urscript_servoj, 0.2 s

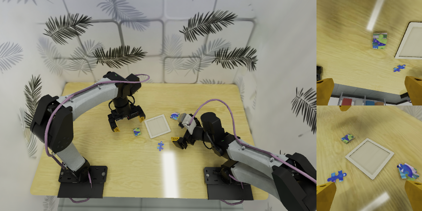R joints 34 59 10 14 -25 -15, 187 -100 78, 38 76 -53, 89 -46 -3, 94. L joints -36 99 73 -73 15 -61, 195 117 108, -28 -12 -95, 44 -90 -1, 93. Camera -123 -16 866, 48 1 -88, 1 -100 0
servoj([0.5921, 1.0376, 0.1727, 0.2417, -0.4317, -0.2614]) # right
rq_move(2) # right
servoj([-0.6197, 1.7290, 1.2809, -1.2817, 0.2624, -1.0570]) # left
rq_move(4) # left

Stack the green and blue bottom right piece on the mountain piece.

servoj([0.5838, 0.9548, 0.1913, 0.1801, -0.4770, -0.2898]) # right
rq_move(0) # right
servoj([-0.6149, 1.6719, 1.2804, -1.3328, 0.2596, -1.0512]) # left
rq_move(0) # left
